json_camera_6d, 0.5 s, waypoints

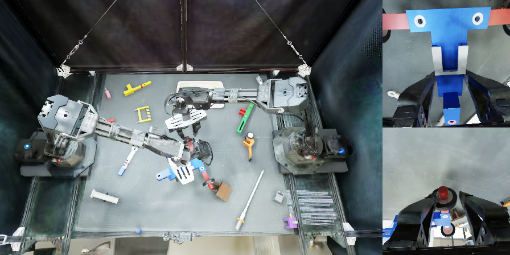R -7 36 951, 9 62 78, 93 -33 16, 34. L -51 163 905, -1 42 91, 42 83 -37, 44. Camera 974, 2 -41 -91
{"right": {"position": [-0.007, 0.036, 0.951], "rotation": [-0.356, -0.713, 0.604, 0.930, -0.332, 0.156], "gripper": 0.034}, "left": {"position": [-0.051, 0.163, 0.905], "rotation": [0.907, -0.377, 0.186, 0.420, 0.828, -0.372], "gripper": 0.044}}

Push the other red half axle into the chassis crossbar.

{"right": {"position": [-0.006, 0.013, 0.921], "rotation": [-0.353, -0.712, 0.607, 0.932, -0.321, 0.165], "gripper": 0.034}, "left": {"position": [-0.045, 0.169, 0.913], "rotation": [0.814, -0.523, 0.253, 0.580, 0.744, -0.330], "gripper": 0.000}}
